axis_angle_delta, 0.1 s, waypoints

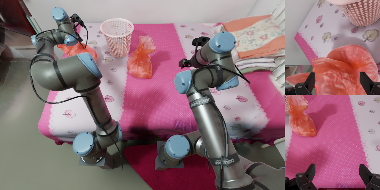R 371 -311 969, 50 1 -87, -2 -100 -2, 88. L 765 456 872, 58 11 -81, -56 -66 -49, 88. Camera -195 -45 1527, 56 -1 -83, 2 -100 3

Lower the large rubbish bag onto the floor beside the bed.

left position: -1.2 5.8 2.0; rotation: -0.80 0.27 0.53 23.2; gripper: 8.7
